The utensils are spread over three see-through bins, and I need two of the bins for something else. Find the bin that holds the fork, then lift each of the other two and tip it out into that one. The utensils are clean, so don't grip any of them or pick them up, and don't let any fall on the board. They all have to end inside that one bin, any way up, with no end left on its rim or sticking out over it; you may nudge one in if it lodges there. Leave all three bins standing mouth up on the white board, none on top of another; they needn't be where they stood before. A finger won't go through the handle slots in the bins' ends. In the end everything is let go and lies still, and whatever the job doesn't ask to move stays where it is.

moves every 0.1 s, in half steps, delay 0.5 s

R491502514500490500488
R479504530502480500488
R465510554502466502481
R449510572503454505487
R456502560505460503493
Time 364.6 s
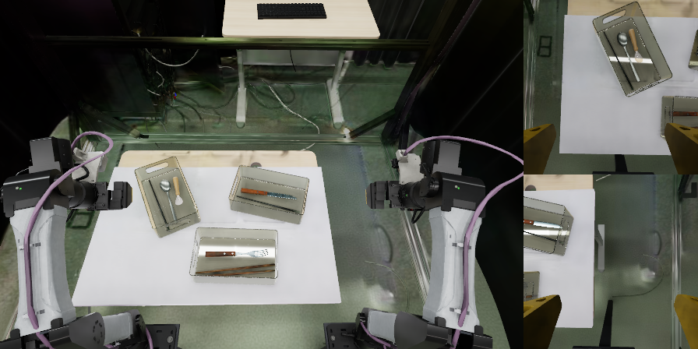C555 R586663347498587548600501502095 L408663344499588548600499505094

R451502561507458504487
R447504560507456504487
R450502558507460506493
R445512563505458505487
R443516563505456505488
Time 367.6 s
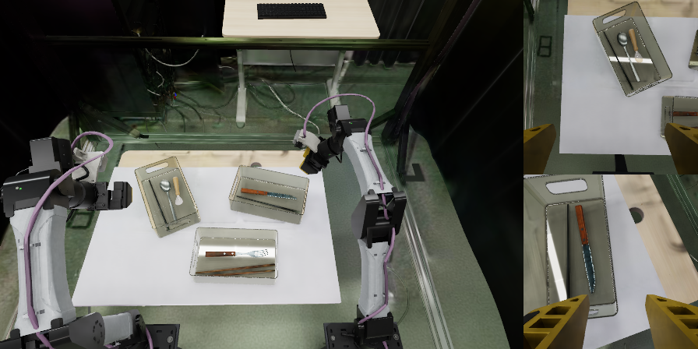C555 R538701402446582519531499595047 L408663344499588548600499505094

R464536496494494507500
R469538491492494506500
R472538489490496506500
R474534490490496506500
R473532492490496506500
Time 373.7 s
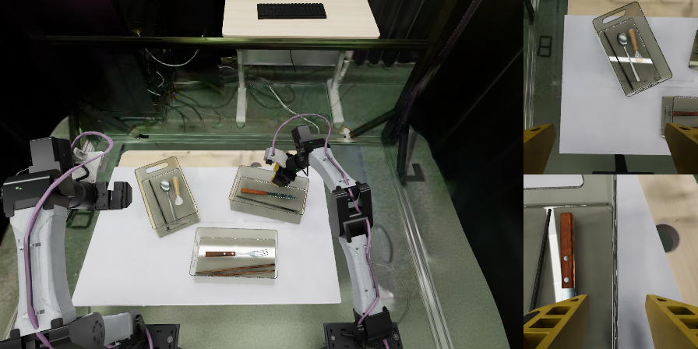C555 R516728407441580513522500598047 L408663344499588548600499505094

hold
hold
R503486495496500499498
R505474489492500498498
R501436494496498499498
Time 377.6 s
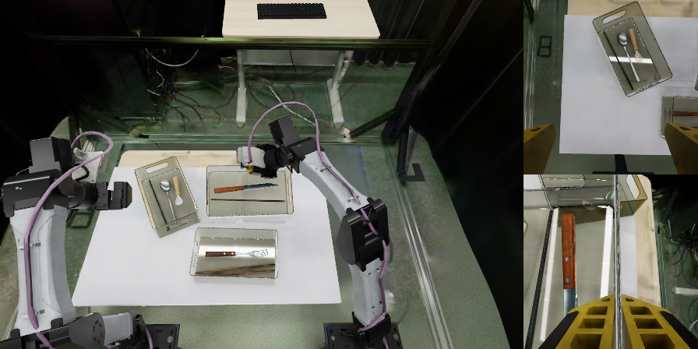C555 R492689387432569525493460591003 L408663344499588548600499505094

R462398471575496515498
R473406492564502515498
R477404491565502519498
R478402487569504522498
R482400473574504525498
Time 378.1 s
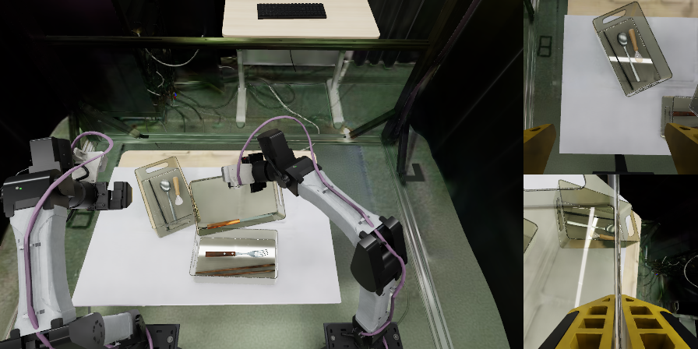C555 R482678372425559531482437576003 L408663344499588548600499505094

R479394465578504528498
R486394489567508530498
R498392500570512535498
R509394504569516538498
R514402509564518535498
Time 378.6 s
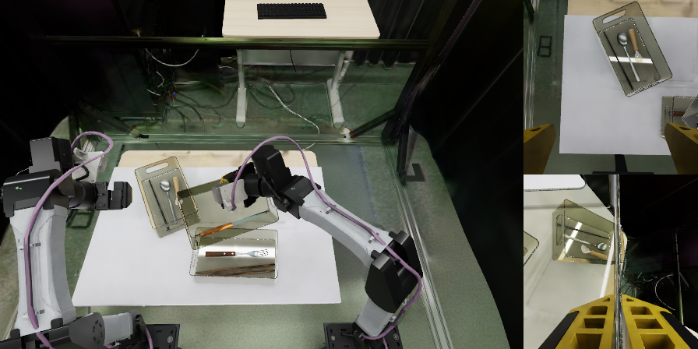C555 R476673361420548535478421557003 L408663344499588548600499505094

R511410505554518531498
R510412510548518532498
R516418512545518529498
R517422514539518527498
R517422516537518525498
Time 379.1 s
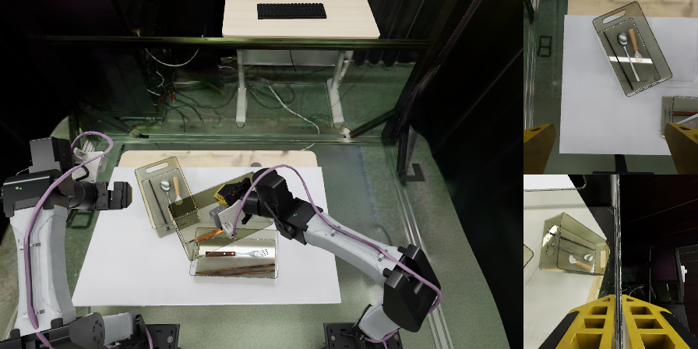C555 R474672350414535538480409537003 L408663344499588548600499505094

R515420514537518527498
R515422514537518525498
R514424511537518525498
R512422517535518525498
R512418521533518526498
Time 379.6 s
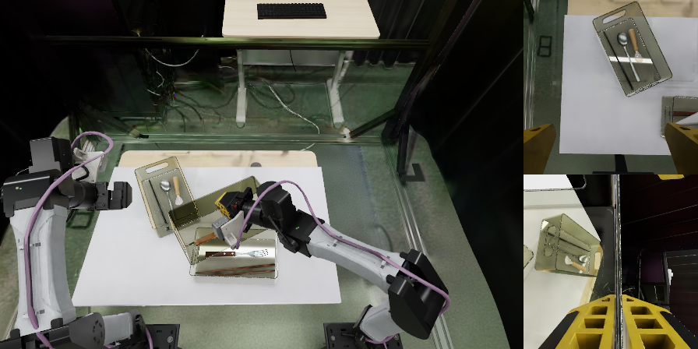C555 R475673347413529540482406529003 L408663344499588548600499505094

R513414525533518526498
R513412525533518526498
R513416525531518526498
R513416525531518526498
R511420525530518523498
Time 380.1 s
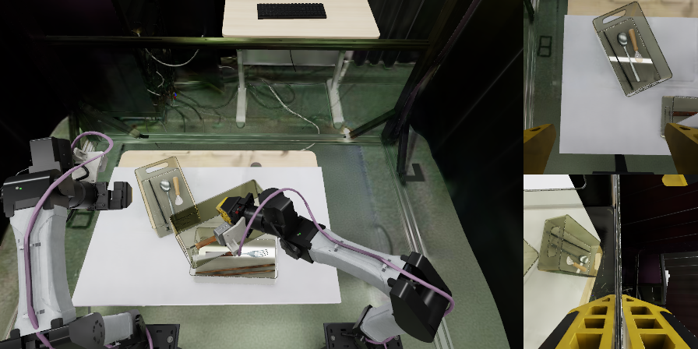C555 R475675345413528540482405526003 L408663344499588548600499505094

R507428522526516522498
R504440519520512519498
R501454515515508516498
R498466508511504513498
R497474503508502510498
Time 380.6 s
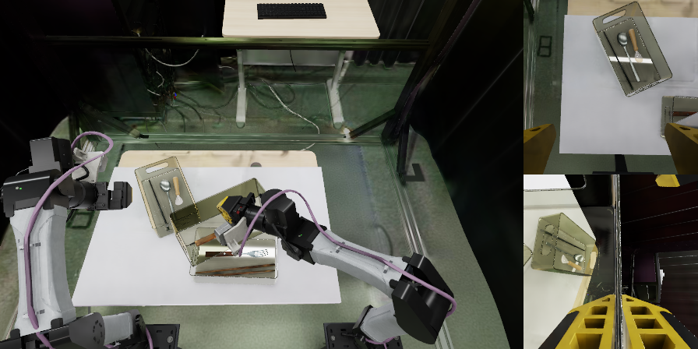C555 R476673345413524543485404522003 L408663344499588548600499505094

R498482502505500507498
R498490500
R498496500
hold
hold
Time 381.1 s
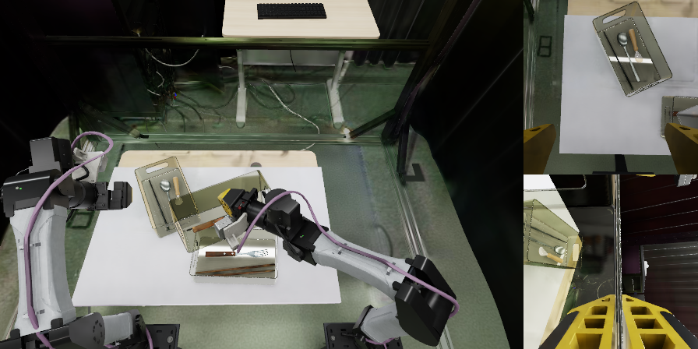C555 R477666348414514550492401515003 L408663344499588548600499505094

hold
R498506498506500508498
R501510496515500514498
R507530485527502518498
R509542477534502520498
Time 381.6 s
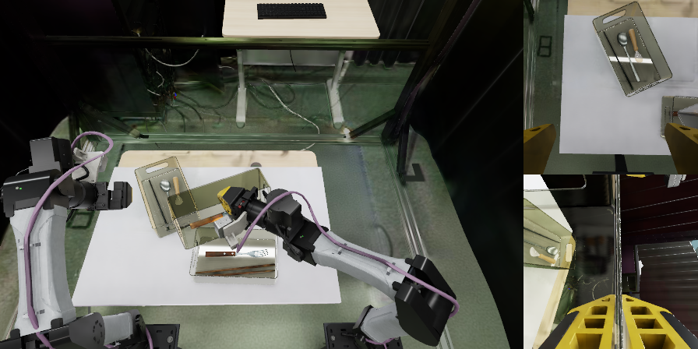C555 R477664348414511550494401512003 L408663344499588548600499505094

R517536463545504520498
R523522454552506522498
R520494468543506520498
R520474468545506520498
R519466470543508520498
R522480466541508518498
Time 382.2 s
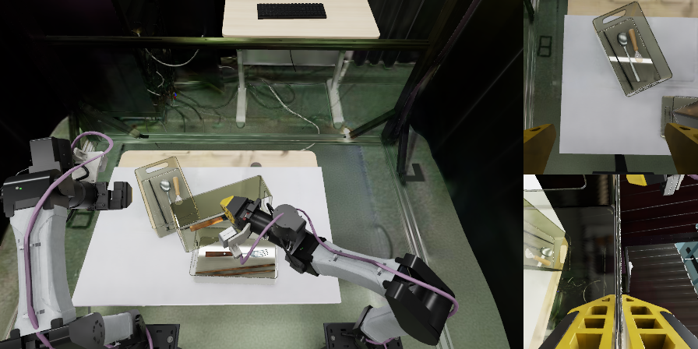C555 R479671344413500550501400502003 L408663344499588548600499505094

R514498476529506509498
R508508483520506501498
R505512489517506496498
R501516488514504493498
R498522489512502492498
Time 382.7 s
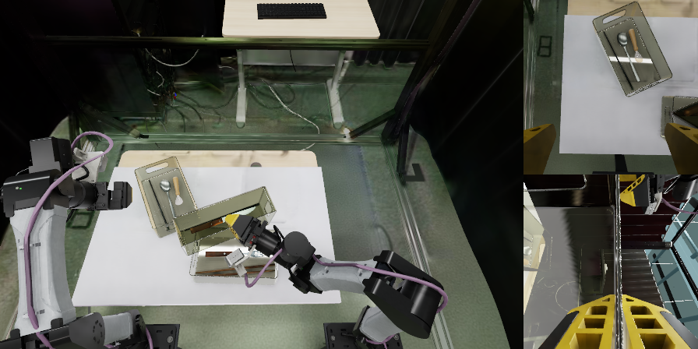C555 R482673335414480547511403479003 L408663344499588548600499505094

R496528489510502490498
R496530489509502490498
R494532488509502488498
R495528493507502489498
R497526497506504491498
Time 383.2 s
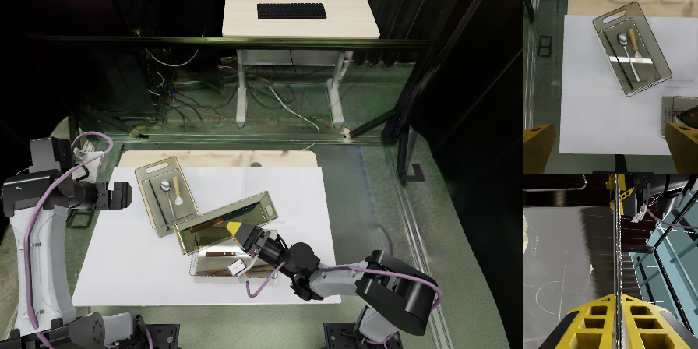C555 R483673331415473545513406468003 L408663344499588548600499505094

R498524502504504493498
R497522503501504494498
R499522504501504494498
R499522506501504494498
R497524503499502494498
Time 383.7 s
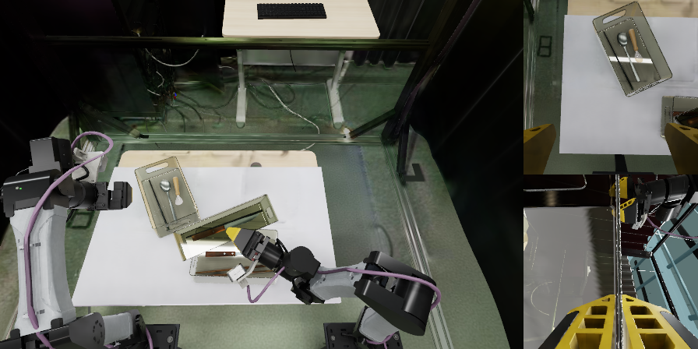C555 R483674328414474543510407464003 L408663344499588548600499505094

R497520503499502494498
R500512502
hold
hold
hold
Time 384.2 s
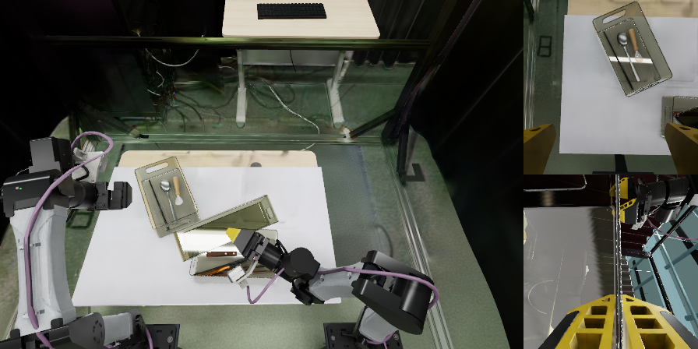C555 R483675328414473543509408462003 L408663344499588548600499505094

R496496501495500493498
R493492505492500488498
R494474517480500487498
R495448530473502492498
R500436553464506498498
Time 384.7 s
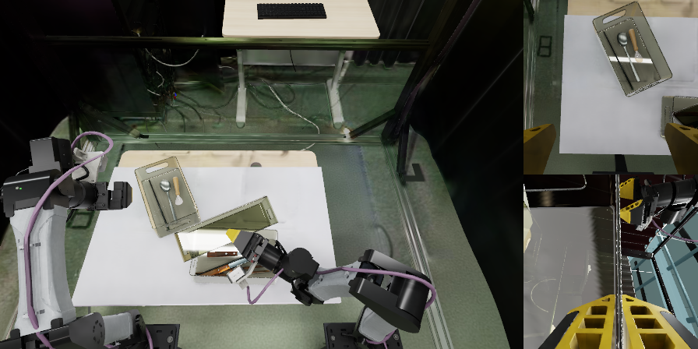C555 R482677328414475544507408462003 L408663344499588548600499505094

R506440571455508500498
R513472587447512498498
R514498589440510494498
R513516585436510494498
R514518583436508494498
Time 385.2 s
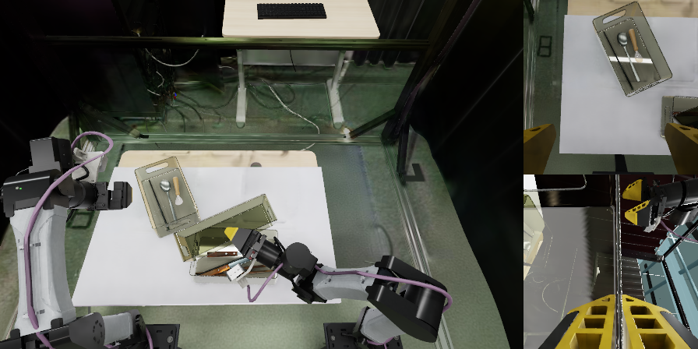C555 R482674330412483545502405469003 L408663344499588548600499505094

R515518579437508498498
R513524579437508498498
R514534575435508497498
R516540573433510497498
R519540568433510499498
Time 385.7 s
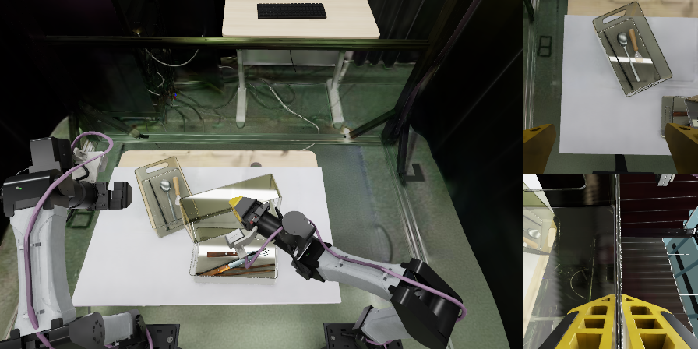C555 R485668347418497558500400495003 L408663344499588548600499505094

R522538567433510499498
R523540563432510501498
R523542559432512501498
R525546553430512502498
R528550547430512502498
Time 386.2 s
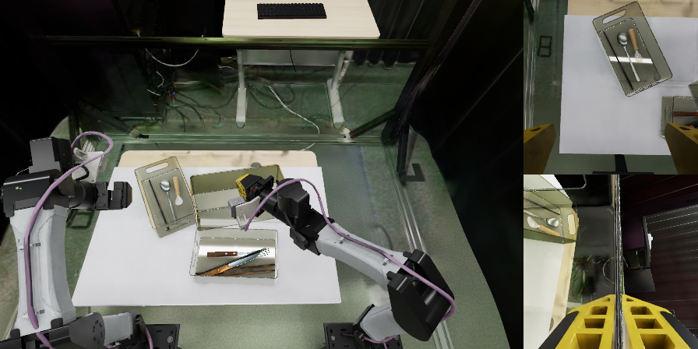C555 R488670364425518563500404527003 L408663344499588548600499505094

R529556544430512502498
R530558540428514502498
R529564533427514504498
R531568528425514503498
R532574522425514505498
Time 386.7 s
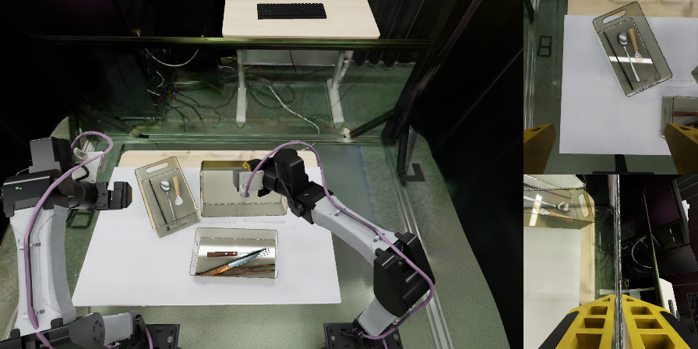C555 R492676380431538562504417555003 L408663344499588548600499505094

R535578518423514505498
R537582510423516507498
R536586504421516506498
R536592496423516507498
R535594492422516509498
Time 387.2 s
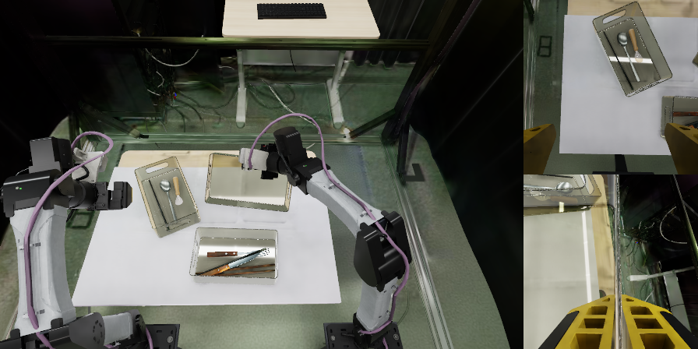C555 R497684394438556555512437577003 L408663344499588548600499505094

R528574476434512510498
R525576471436510510498
R523576470440510511498
R516570475444510514498
R516576477452510514498
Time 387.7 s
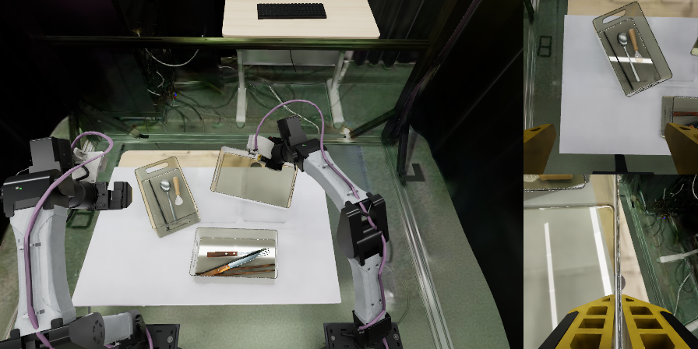C555 R503697405443570543522462590003 L408663344499588548600499505094

R514574476458508513498
R507566477464504512498
R501558476470502514498
R503556468469502511498
R503550460467502511498
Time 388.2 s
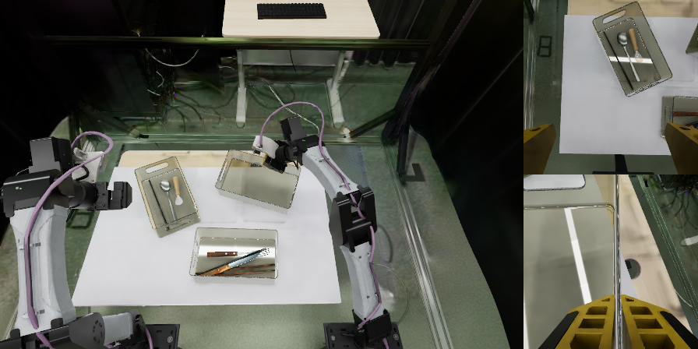C555 R508711410445577534530480593003 L408663344499588548600499505094

R504546456465502510498
R504544454465502510498
R505550452463500508498
R503554449463500508498
R506560448464500506498
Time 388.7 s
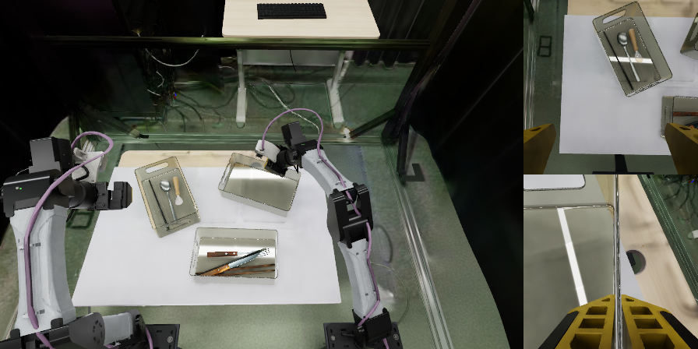C555 R509720412446577533532483593003 L408663344499588548600499505094

R504564446462500506498
R504562446462498504498
R503558443463498502498
R503558443465496502498
R503558443463496502498
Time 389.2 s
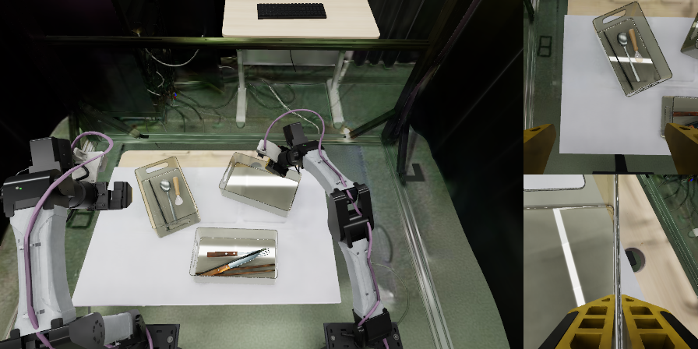C555 R510721413445577533534485593003 L408663344499588548600499505094

R503558443463496502498
R503556443465498502498
R506552448467498501498
R508540455472500498498
R510528467481500494498
R512518476486500491498
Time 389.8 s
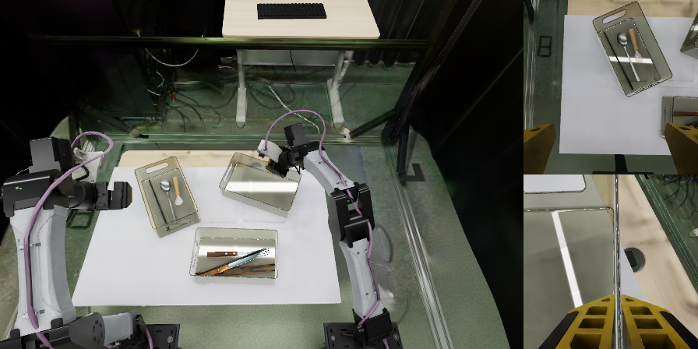C555 R510722413444576533535486593003 L408663344499588548600499505094

R513514480490500490498
R511510486494500490498
R510508490496500491498
R510506494498500491498
R508504494498500491498
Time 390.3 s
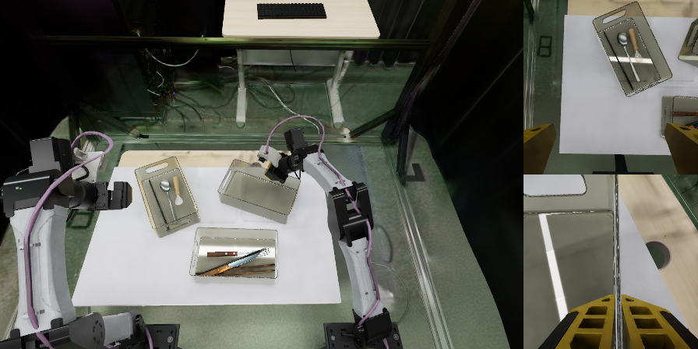C555 R509727409440576524535499594003 L408663344499588548600499505094

R507504495499500494498
R505504497
R502504498
R504504499
R504504499
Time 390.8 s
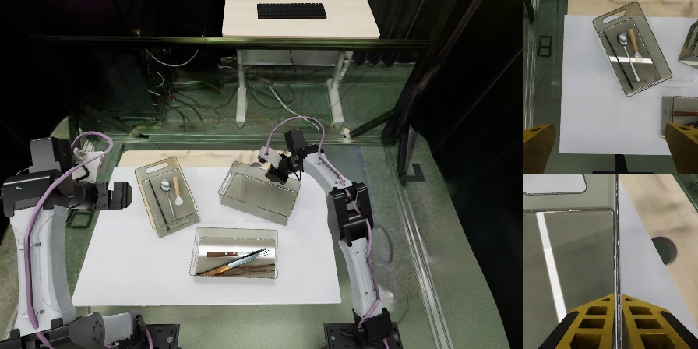C555 R510727407440577521534501594003 L408663344499588548600499505094

R502504498
R504504499
R502504498
R502504498
R504504499
R504504499
R502504498498500498540
R502504498498500498540
R495494503501500504530
R489480520508502512506
R489478522507502514500
R489478522507502514500
R487478522507502514500
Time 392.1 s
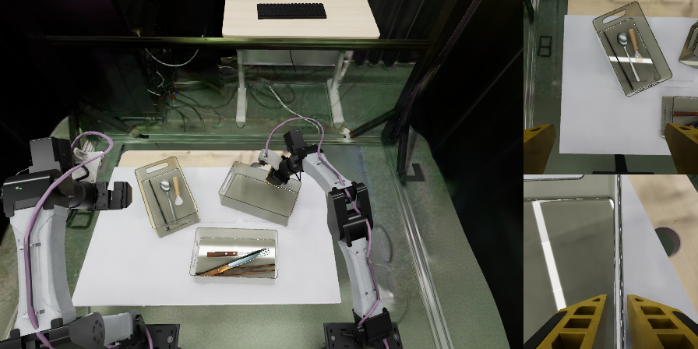C555 R512730405446582519534501594028 L408663344499588548600499505094

R486480517505500513500
R499468504502500511500 L495510521508488502488
R516456491498498508500 L490520543514476503488
R537438482 L491540557518468504482
R553418473498500502500 L496546563522464503488
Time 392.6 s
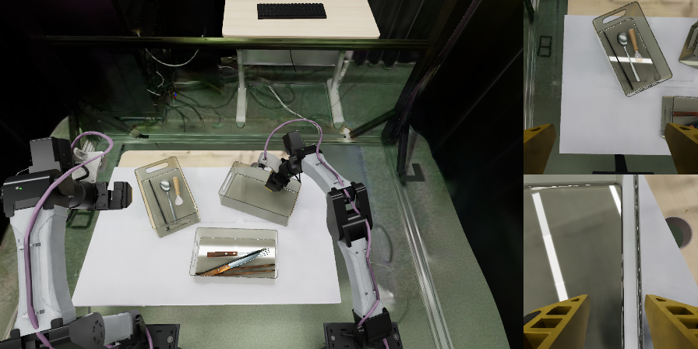C555 R512731404447583518533500594046 L408663344499588548600499505094

R554400469 L494542560526464504493
R552384469502502502500 L497540557526464504487
R553384467502504502500 L500540555528464504487
R556392462498508500500 L502546554526464504493
R541422466 L496526542524472503500
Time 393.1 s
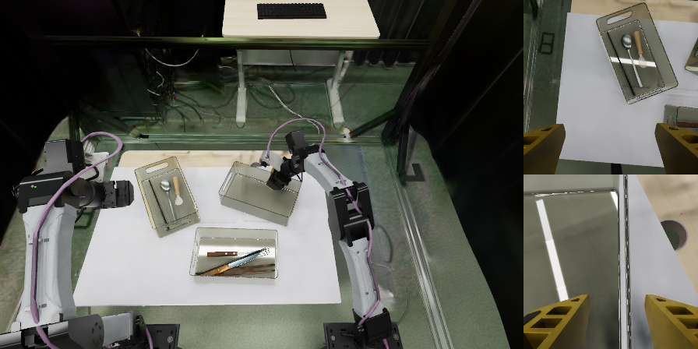C555 R514729404445581517534503594046 L408670348495588548599499512075

R544426461497510497500 L495526542524474503487
R549426456495514497500 L496534546524474503488
R560416452495520497500 L504556546520474503494
R553422467499518496500 L502540537516480502500
R556422463499522496500 L496542542516484502500
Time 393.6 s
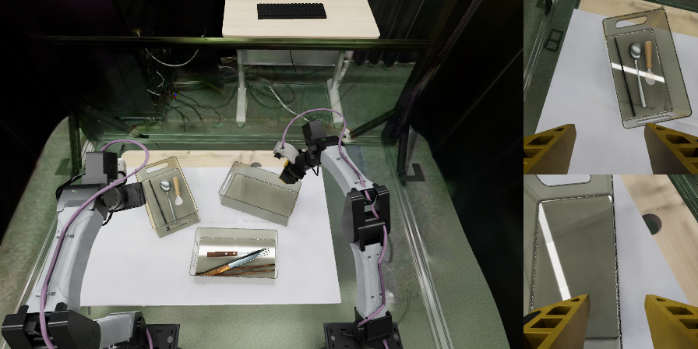C555 R524714402445581520539503592046 L411685356485585551596499529059

R557430458495526493500 L494544546516486504500
R565430447494530492500 L497562551514488503500
R554438459495524493500 L499548541510490502500
R557436458497526493500 L492550533505492503500
R558440452495530493500 L485550529503494503500
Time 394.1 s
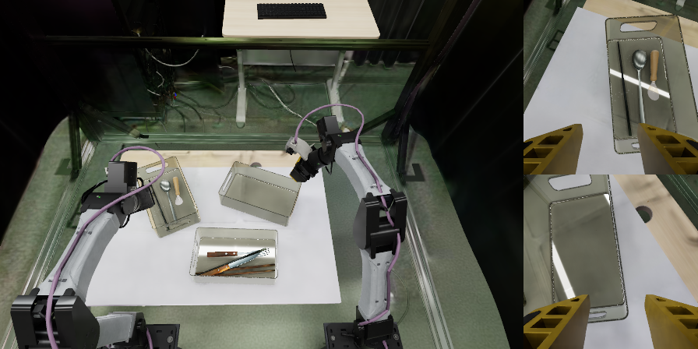C555 R533703397447582523546505589046 L412696361479581555592498539047

R566440443494534492500 L479570528497496503500
R556444453495528493500 L481560518495496503500
R556442451497530493500 L485532513
R560446444495532493500 L492504508
R566448437494534492500 L494494509505498503500
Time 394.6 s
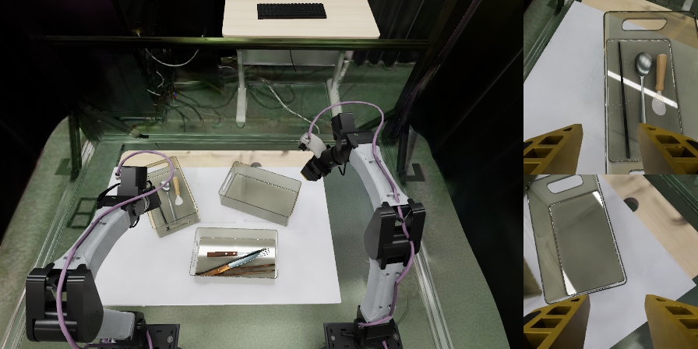C555 R541695391452583527558507581046 L412708367476580556590497543047

R571440432496538491500 L493498505
R571440430498540491500 L494498501
R566448429496538491500 L494498501
R566450429496540491500 L494500501
R568454427496540491500 L494500499
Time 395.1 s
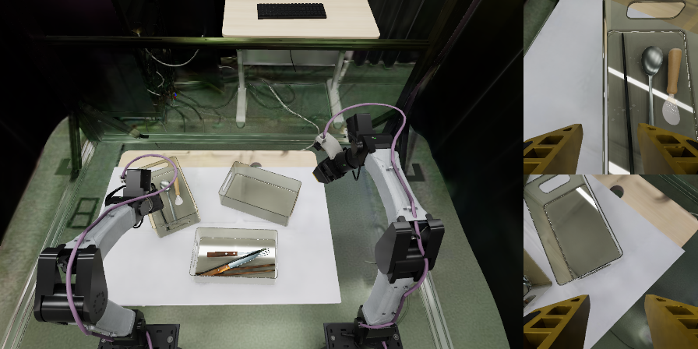C555 R551687383459585532572509569046 L411717370475581553590499544047

R564460428495538493500 L496502499
R564460424495540493500 L497502497
R565460423495540493500
R558464425496538491500
R559466423496538491500
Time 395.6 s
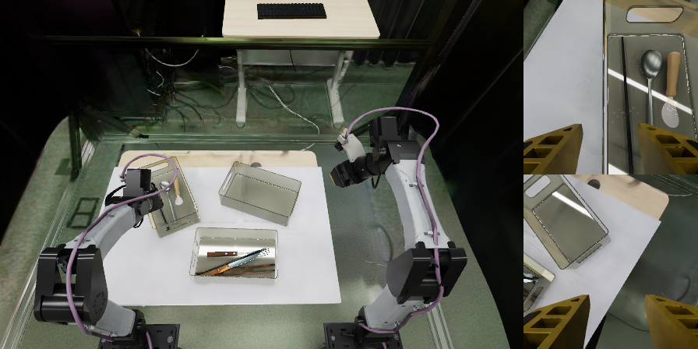C555 R562677373469586540585507551046 L411716370474580554590499544047

R554468424498536491500
R551474428497536493500
R542478440497528493500
R534480448499524494500
R531482456499520494500
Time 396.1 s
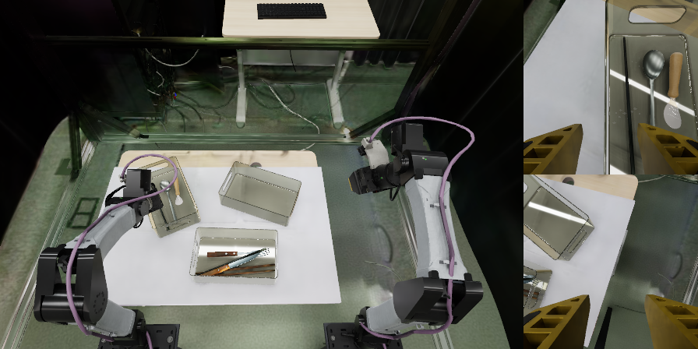C555 R573671363480588544595506531046 L410716370473580554589500545047

R528482459500518492500
R523482460502516492500
R521482464502514492500
R520482466503512495500
R522484466501512494500
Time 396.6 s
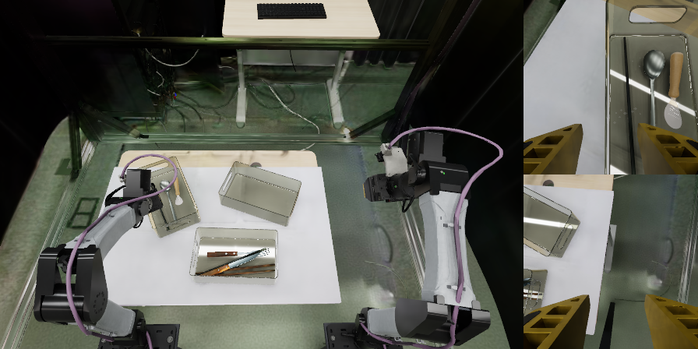C555 R580667354489588546599505514046 L410716370473580553589500545047

R522484468501512494500
R515486471501510494500
R512486474501508494500
R509486477504506493500
R509488479501506494500
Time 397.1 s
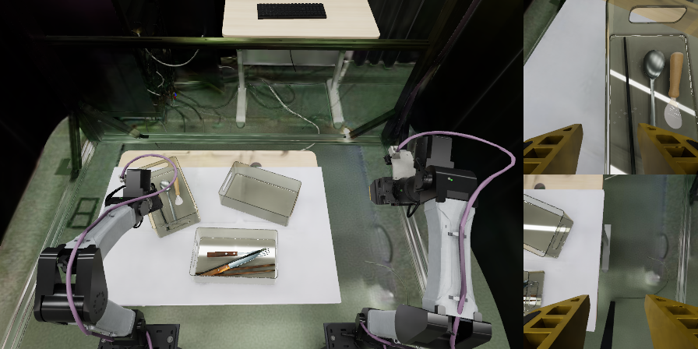C555 R583665350493588548600504507046 L410716370473580553589500545047

R509488479501506494500
R508490481501504494500
R508490483503504495500
R507492489
R503498495
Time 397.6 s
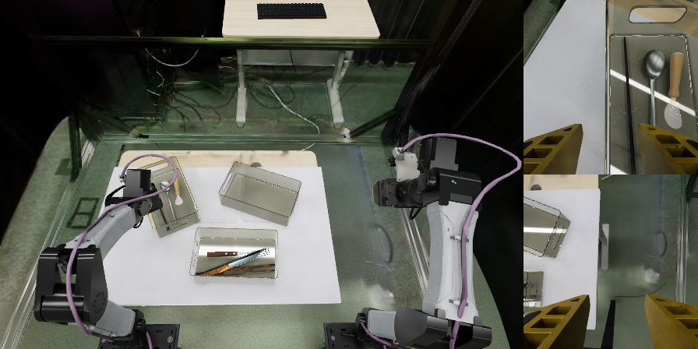C555 R585664349495588548600504505046 L410716370473580553589500545047

R502504500
R502506502
R500506502
R500504502
R499502504
